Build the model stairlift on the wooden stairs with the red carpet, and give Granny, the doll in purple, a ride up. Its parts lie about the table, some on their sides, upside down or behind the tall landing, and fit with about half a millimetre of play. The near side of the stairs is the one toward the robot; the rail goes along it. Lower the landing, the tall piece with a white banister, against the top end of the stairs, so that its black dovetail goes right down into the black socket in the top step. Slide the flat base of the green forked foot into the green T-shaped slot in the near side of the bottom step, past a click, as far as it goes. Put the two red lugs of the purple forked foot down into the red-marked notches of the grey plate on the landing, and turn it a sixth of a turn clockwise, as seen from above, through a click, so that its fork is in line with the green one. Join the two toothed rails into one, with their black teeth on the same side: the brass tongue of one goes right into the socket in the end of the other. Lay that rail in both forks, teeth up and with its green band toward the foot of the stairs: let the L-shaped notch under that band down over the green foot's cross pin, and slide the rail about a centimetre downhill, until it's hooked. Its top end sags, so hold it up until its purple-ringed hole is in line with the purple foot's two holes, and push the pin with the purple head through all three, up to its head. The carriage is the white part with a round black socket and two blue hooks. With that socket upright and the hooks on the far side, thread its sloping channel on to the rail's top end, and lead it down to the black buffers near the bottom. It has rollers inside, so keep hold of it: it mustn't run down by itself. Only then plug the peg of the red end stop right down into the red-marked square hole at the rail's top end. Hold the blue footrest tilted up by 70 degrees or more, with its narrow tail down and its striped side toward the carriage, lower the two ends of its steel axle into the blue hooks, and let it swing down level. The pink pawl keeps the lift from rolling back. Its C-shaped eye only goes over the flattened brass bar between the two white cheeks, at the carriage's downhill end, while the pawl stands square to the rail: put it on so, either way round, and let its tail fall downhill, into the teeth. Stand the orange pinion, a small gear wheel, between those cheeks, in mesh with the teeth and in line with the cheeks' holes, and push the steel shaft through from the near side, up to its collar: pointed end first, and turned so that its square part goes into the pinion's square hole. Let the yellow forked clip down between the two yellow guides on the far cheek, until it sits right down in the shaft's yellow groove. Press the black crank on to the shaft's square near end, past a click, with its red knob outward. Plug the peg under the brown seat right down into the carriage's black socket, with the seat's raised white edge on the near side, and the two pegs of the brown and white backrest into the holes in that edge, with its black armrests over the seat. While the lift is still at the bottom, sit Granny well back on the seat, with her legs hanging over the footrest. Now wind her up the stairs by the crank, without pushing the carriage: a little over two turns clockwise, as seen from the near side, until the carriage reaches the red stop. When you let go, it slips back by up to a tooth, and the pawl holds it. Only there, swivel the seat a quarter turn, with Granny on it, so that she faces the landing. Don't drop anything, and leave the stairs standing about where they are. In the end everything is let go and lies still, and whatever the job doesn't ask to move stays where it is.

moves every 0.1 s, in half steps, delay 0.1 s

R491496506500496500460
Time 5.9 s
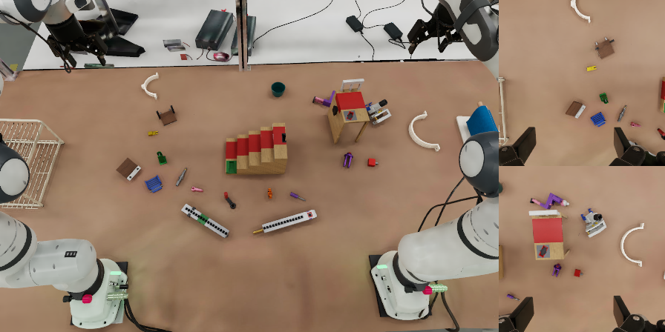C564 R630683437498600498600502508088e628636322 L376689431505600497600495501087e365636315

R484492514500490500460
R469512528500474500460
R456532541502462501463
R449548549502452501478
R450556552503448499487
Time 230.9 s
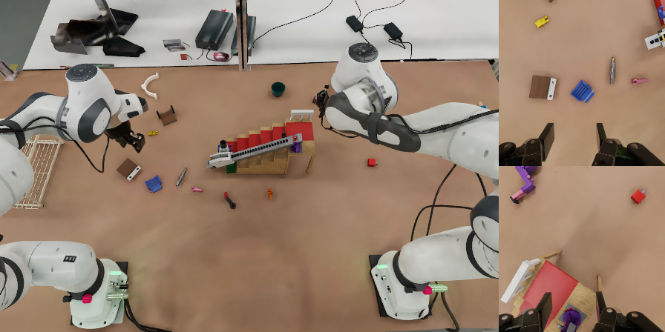C564 R566731408499599511555510417053e621632298 L401733384500600500594500466051e371633271

R625504468497538501500
R606502468497530501500
R605512466497532501500
R606520464497534501500
R615530465496538500500
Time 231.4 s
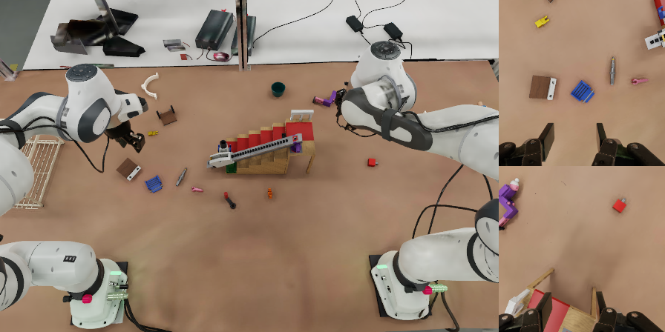C564 R580733408499600509541508409053e623632295 L401733384500600500594500466051e371633271

R595524467497530501500
R590536468499530502500
R585546468499532502500
R591560469500536500500
R575548468500530500500
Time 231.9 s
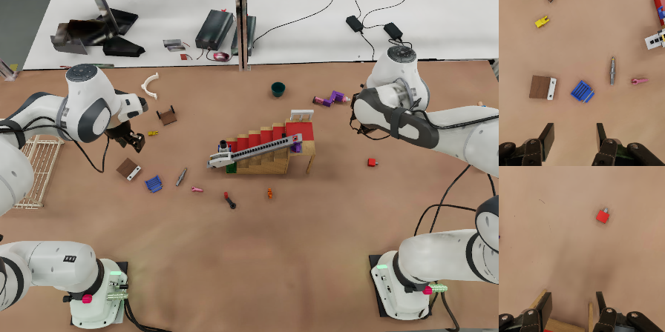C564 R594740408500600505526505404053e624632295 L401733384500600500594500466051e371633271

R570558473500528500500
R567566475500530500500
R570580477497534501500
R560568478497528501500
R562572479497526501500
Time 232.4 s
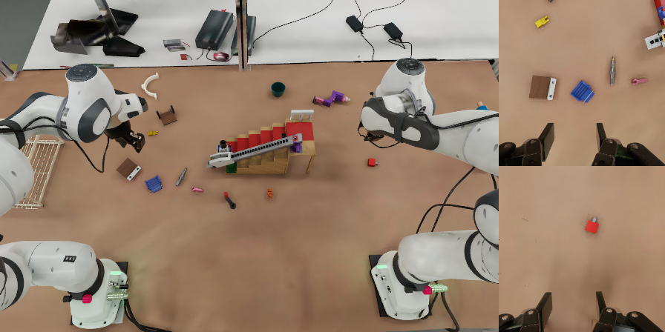C564 R603750407500600504512504401053e624632298 L401733384500600500594500466051e371633271

R563576482497528501500
R568584480496532500500
R557568479497526498500
R560570478497524498500
R562574479498524496500
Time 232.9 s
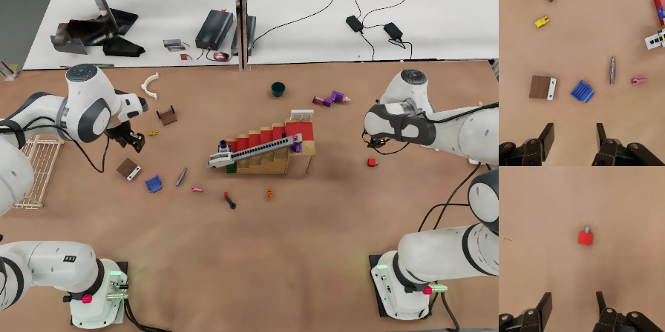C564 R610763407499600502499502400053e624633306 L401733384500600500594500466051e371633271

R570582477498526496500
R571586475498526496500
R568582476498522496500
R559572475499520495500
R551556475499516495500
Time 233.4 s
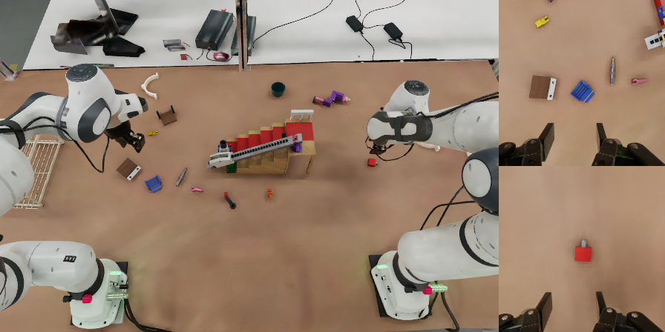C564 R617776408498600501487500401053e626634316 L401733384500600500594500466051e371633271

R541546476499512495500
R534536474499508495500
R529528475500508493500
R529524475501506494500
R526522476501506494500
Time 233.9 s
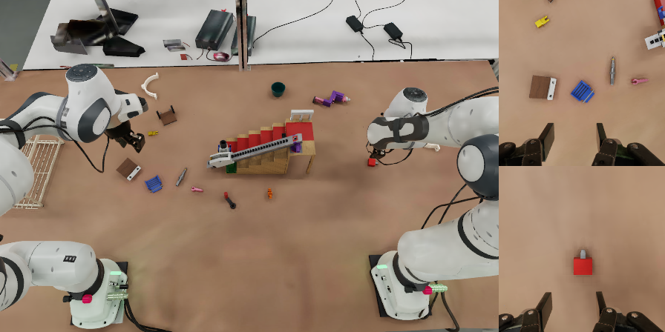C564 R619783408498600500484500401053e627636322 L401733384500600500594500466051e371633271

R527522474500506496500
R528522473500506496500
R528520473500506496500
R527514474500506496500
R527508474499506495500
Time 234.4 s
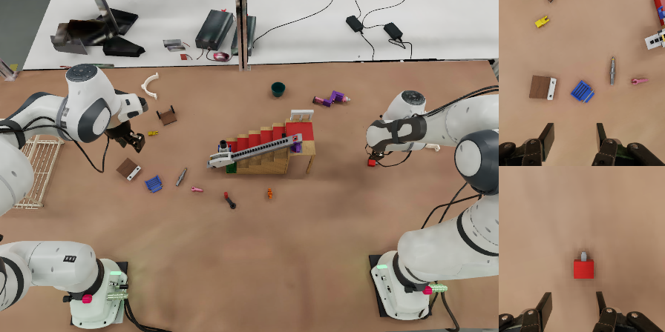C564 R620787408498600500484500401053e627637325 L401733384500600500594500466051e371633271

R526504473500504493500
R526500476501504494500
R524500475500504496500
R524500475500506496500
R522500476500504496500
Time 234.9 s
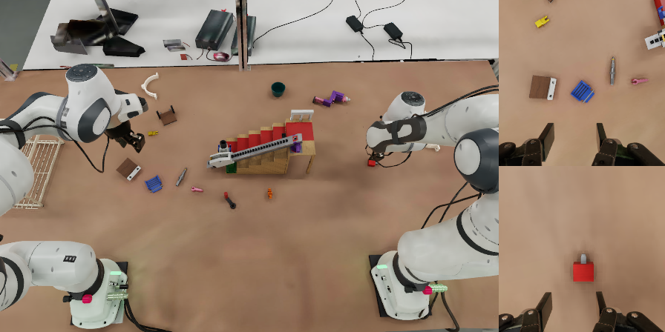C564 R621788407499600500483500402053e627638325 L401733384500600500594500466051e371633271

R515498479
R507494485
R501490491
R500486496
R499488497
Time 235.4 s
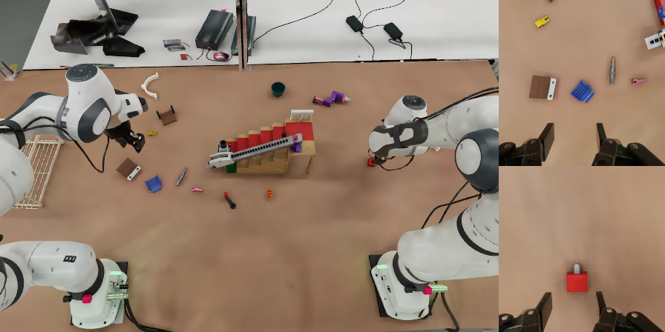C564 R623789405501600500481500402053e628637325 L401733384500600500594500466051e371633271

R499492497
hold
hold
R497504501
R497504501
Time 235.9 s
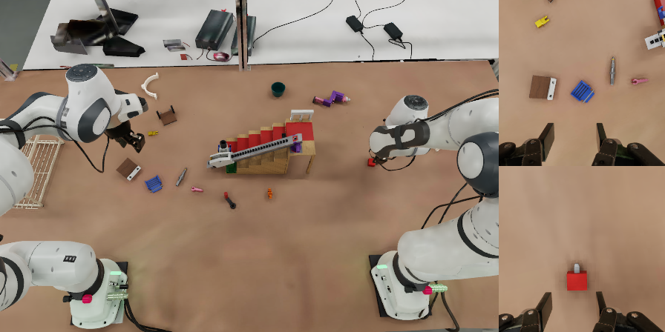C564 R623787404501600501481501402053e627637323 L401733384500600500594500466051e371633271

R497504501
R497504501
R499504502
R498502503
R498502503
R498502503
R497502505
R497502505
R497518505
R497536505
R497550505
R496558507
R497554510
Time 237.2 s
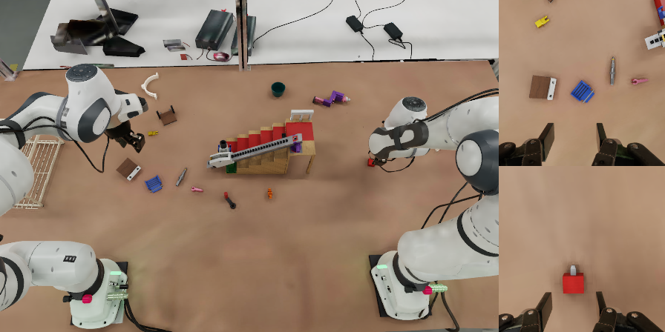C564 R623790403501600499482500402053e628638325 L401733384500600500594500466051e371633271

R498548511
R502540513
R502532513
R504528512
R503526511
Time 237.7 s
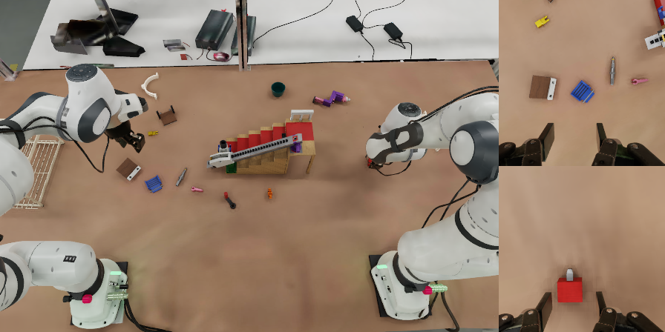C564 R622797403500600499482499402053e628640331 L401733384500600500594500466051e371633271

R503526511
R503522511
R503520511
R505518510
R505514510
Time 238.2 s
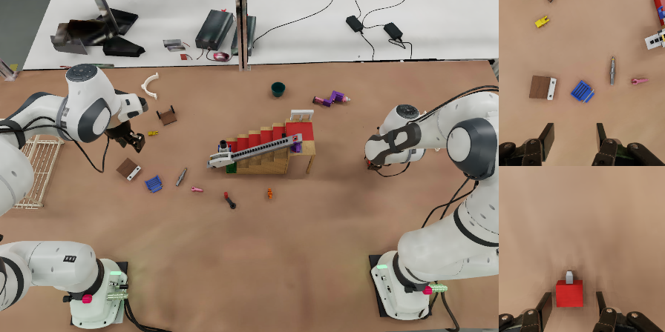C564 R622800403500600499482499402053e628642334 L401733384500600500594500466051e371633271

R504512509
R504510509
R504510509
R503508507
R502508504
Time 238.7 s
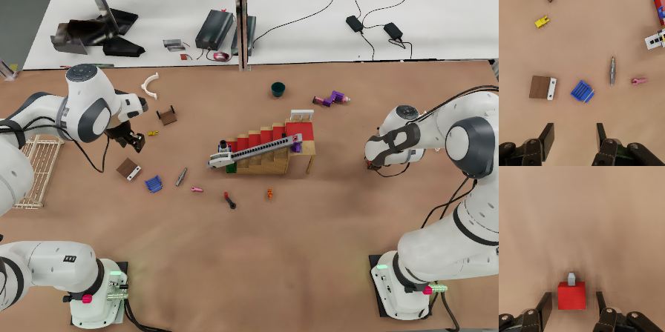C564 R623800404501600500482500402053e628642335 L401733384500600500594500466051e371633271

R501504503
hold
hold
hold
hold
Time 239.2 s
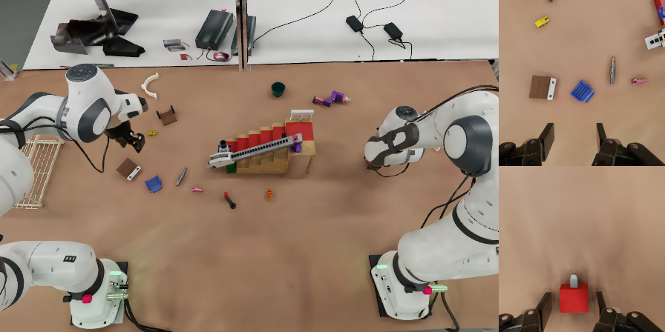C564 R623801405501600500482500402053e628643336 L401733384500600500594500466051e371633271

hold
R501498498500500500460
R501498498500500500460
R501498498500500500460
R501498498500500500463
R501500498500500500470
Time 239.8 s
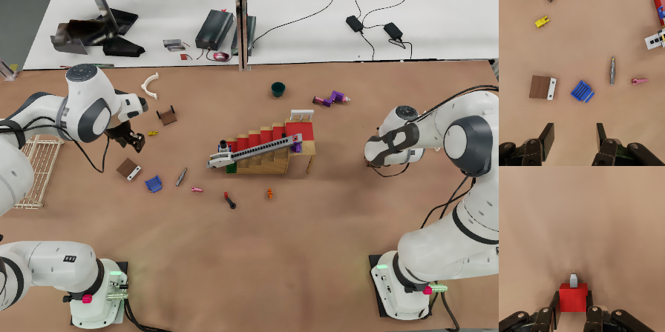C564 R623801405501600500482500402030e628643336 L401733384500600500594500466051e371633271

R501500498500500500470
R501500498500500500470
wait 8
R499494497
R499488497
R499480497
R499470497
R499460497
R500450496
R499442495
R498438492
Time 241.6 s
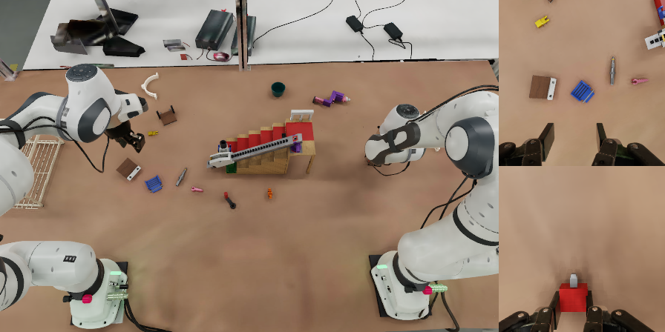C564 R623799405501600501482501402030e628642334 L401733384500600500594500466051e371633271

R494426491498500503490
R488416488499500506490
R476398485499498513490
R464382485499496518490
R457362483500492523490
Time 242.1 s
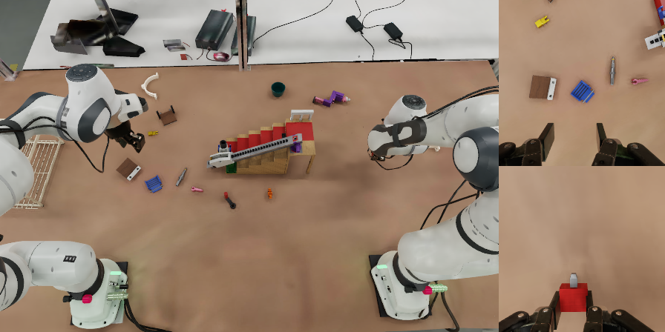C564 R622786406498600500481499402030e627637322 L401733384500600500594500466051e371633271

R451348484500492528490
R450338486502492532490
R448336489503492534490
R446336493502490539490
R445338495503490542490
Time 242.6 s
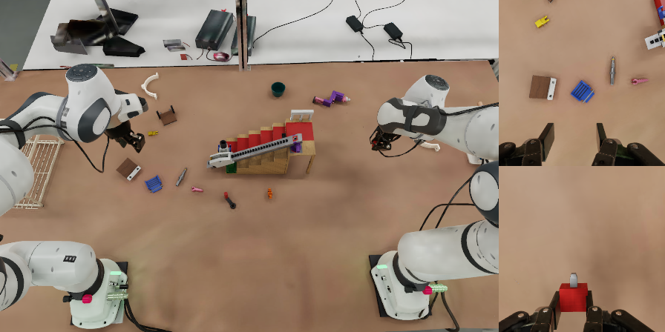C564 R613760404481598499485496401030e626632304 L401733384500600500594500466051e371633271

R434344497504490544490
R426350499505490545490
R414378499506490541490
R405404498505490538490
R399424497504490535490
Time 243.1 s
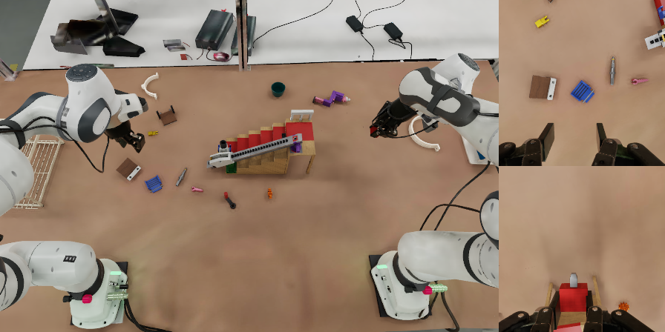C564 R603738403461592499489494401030e626632292 L401733384500600500594500466051e371633271

R392446497504490535490
R386458499505490534490
R384466498505490534490
R412472498505492526490
R412482498505492526490
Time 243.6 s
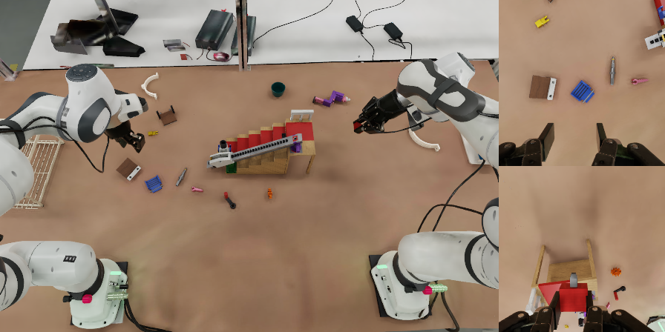C564 R585731402445583498494494400030e626632291 L401733384500600500594500466051e371633271

R407486500504494528490
R393490498505494531490
R415494502504494524490
R413496505505494522490
R406494508506496525490
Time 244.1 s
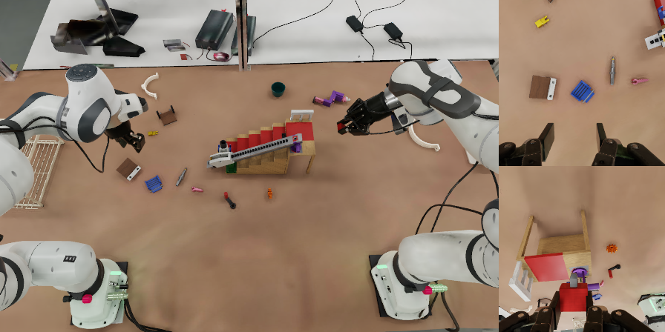C564 R572730400435576497497493400030e626632292 L401733384500600500594500466051e371633271

R394492508507496527490
R418496508506496520490
R416496507506496520490
R408494509507496523490
R394490508508496526490
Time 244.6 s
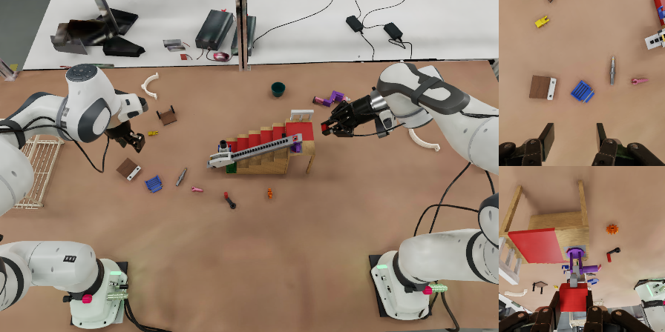C564 R557730400426567497499494400030e625632296 L401733384500600500594500466051e371633271

R387492509508496526490
R384492509507498523490
R398492513506498520490
R406492516506498520490
R416490519506498518490
